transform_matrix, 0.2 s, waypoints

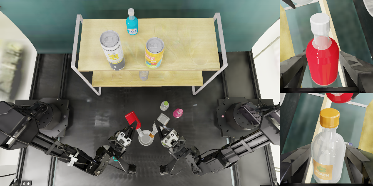R -53 -65 206, 72 67 -16, -2 24 97, 36. L -51 30 201, 74 -65 -14, 3 24 -97, 38. Camera -117 -4 894, 27 2 -96, 0 -100 -2
right matrix: -0.692 -0.019 0.721 -0.053 0.696 0.245 0.675 -0.065 -0.189 0.969 -0.156 0.206; gripper: 0.036
left matrix: -0.668 0.033 0.744 -0.051 -0.717 0.242 -0.654 0.030 -0.202 -0.970 -0.138 0.201; gripper: 0.038

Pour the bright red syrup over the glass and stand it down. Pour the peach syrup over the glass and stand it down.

right matrix: -0.710 0.086 0.699 -0.035 0.702 0.155 0.695 -0.049 -0.048 0.984 -0.170 0.217; gripper: 0.000
left matrix: -0.674 -0.063 0.736 -0.046 -0.735 0.162 -0.659 0.046 -0.077 -0.985 -0.155 0.195; gripper: 0.000
